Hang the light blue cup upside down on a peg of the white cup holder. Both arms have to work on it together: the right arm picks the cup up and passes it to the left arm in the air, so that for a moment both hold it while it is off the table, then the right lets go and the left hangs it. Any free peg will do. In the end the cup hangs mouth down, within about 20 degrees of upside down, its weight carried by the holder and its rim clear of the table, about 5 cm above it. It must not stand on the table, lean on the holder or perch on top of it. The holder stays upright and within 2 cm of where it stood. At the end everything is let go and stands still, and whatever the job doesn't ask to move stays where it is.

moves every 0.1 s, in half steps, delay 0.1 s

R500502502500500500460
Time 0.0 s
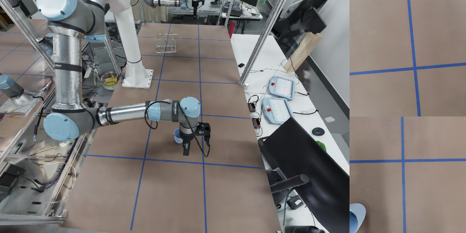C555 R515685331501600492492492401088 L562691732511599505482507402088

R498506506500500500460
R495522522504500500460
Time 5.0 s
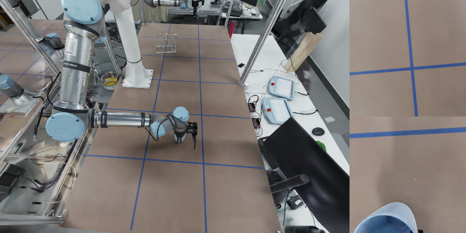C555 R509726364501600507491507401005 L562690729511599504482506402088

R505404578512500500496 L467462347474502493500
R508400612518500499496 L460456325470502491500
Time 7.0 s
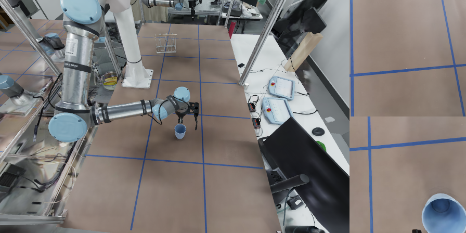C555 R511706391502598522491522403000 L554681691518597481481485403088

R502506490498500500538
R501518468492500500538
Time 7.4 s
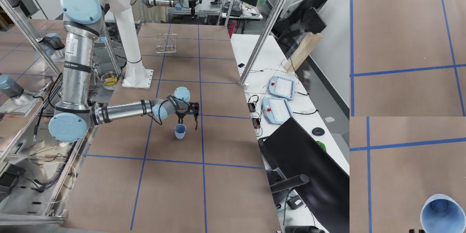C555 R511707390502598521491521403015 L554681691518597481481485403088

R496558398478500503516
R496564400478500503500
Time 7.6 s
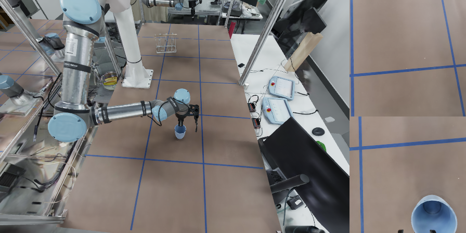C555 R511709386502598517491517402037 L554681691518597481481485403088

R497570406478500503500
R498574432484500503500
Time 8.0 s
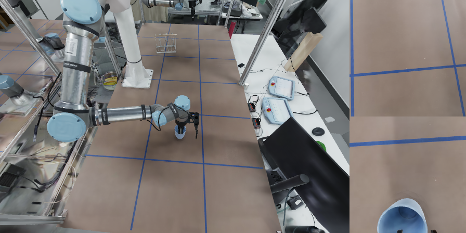C555 R511717375501600509491509401038 L554681691518597481481485403088

R500572492
R500558498
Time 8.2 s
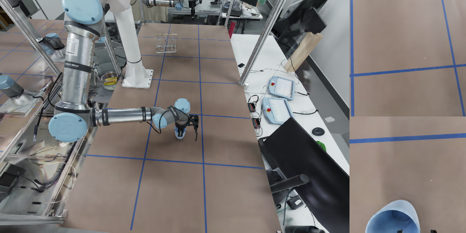C555 R511722373501600507492507401038 L554681691518597481481485403088

R500542500
R500528502
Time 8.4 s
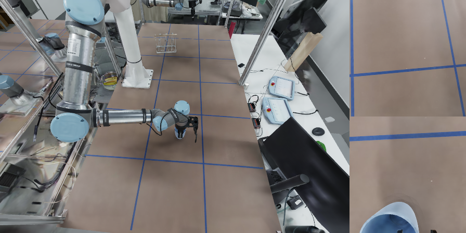C555 R511726373501600507492507401038 L554681691518597481481485403088

R500516502
R500510502
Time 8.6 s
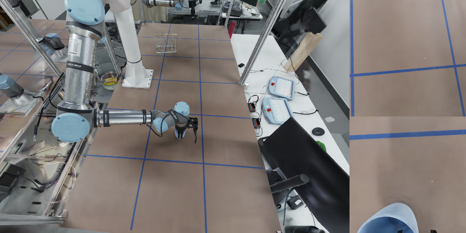C555 R511727373501600507492507401038 L554681691518597481481485403088

R500506502
hold
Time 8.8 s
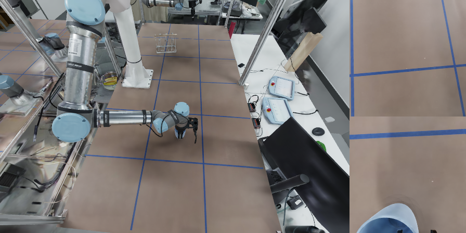C555 R510728373501600507492507401038 L554681691518597481481485403088

hold
hold
R500502500500500502462
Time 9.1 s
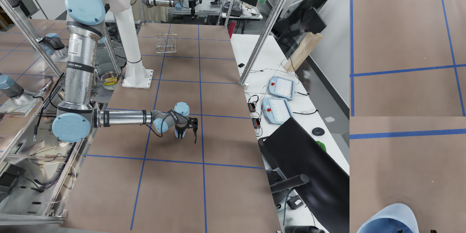C555 R510728373501600507492507401038 L554681691518597481481485403088

R500502500500500502462
R500502500500500502462
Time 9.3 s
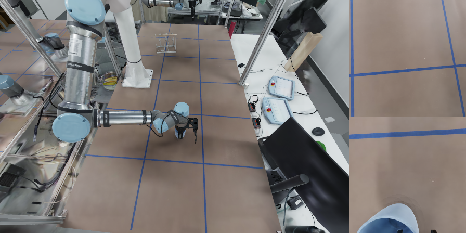C555 R511728373501600507492507401038 L554681691518597481481485403088

hold
R500502500500500500470
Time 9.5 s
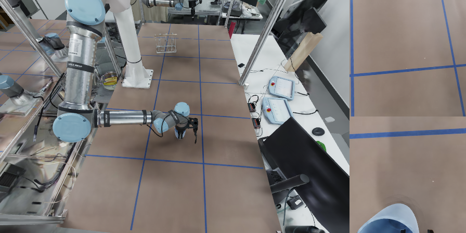C555 R511728373501600507492507401023 L554681691518597481481485403088

R500502500500500500484
hold
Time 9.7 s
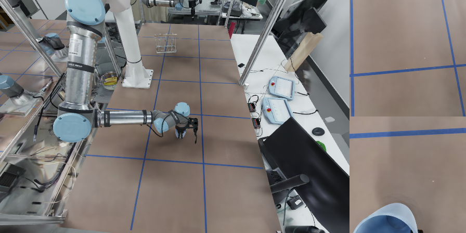C555 R511729373500600507492507401004 L554681691518597481481485403088

hold
hold
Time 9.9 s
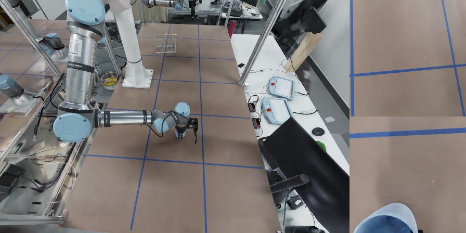C555 R511729373500600507492507401004 L554681691518597481481485403088

R500496500 L500498496
R500494500 L498498494
R500476502 L495494476496500500500
R500458504 L491490460492500500500
R501432520504500498496 L484482431486500501500
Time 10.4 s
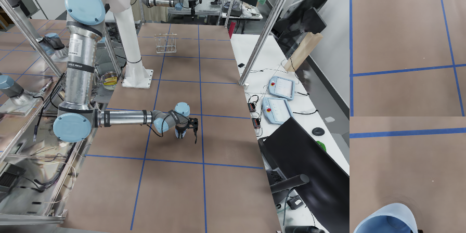C555 R511728373500600507492507401004 L554681690518597481481484403088

R501414534506500498496 L479476407482500501500
R505404570512500498496 L474468383476500501500
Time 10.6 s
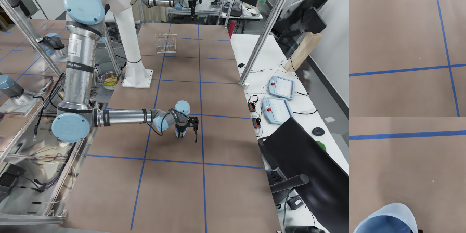C555 R511725374500600507492507401004 L553680687518596479481482404088

R506400602518500497496 L469464367474502501500
R509404638524500497496 L467462355472502501500
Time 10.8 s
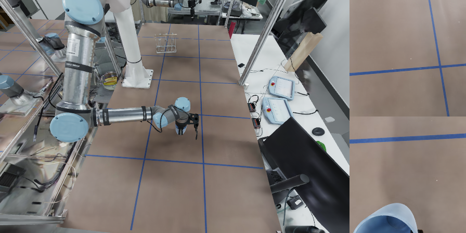C555 R511719377501600509492509401004 L551678680517595474481478404088

R512408666528500497496 L465460349472502501500
R513414686532500497496 L464460345470502501500
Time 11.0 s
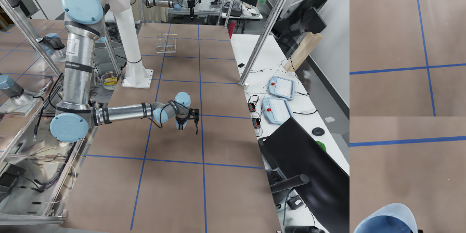C555 R511713385501599514492514401004 L549676672517593469481472406088

R511418698534500497496 L464458345470502501500
R511418704536500497496 L464458343470502501500
